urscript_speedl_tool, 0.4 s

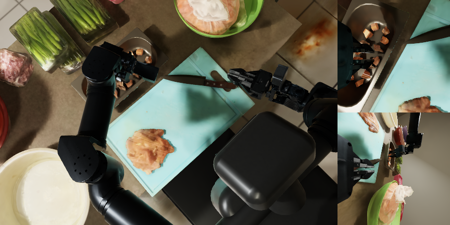R 217 880 268, -85 28 44, 47 6 88, 9. L -155 963 290, 0 100 0, -35 0 -93, 20. Camera 1012, 0 99 16, 100 0 0

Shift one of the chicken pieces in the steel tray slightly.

speedl(in_tool([0.000, 0.000, 0.000, 0.00, 0.00, 0.00]), a=5) # right
rq_move(233) # right
speedl(in_tool([0.014, 0.016, 0.002, -0.01, 0.01, 0.71]), a=5) # left
rq_move(171) # left
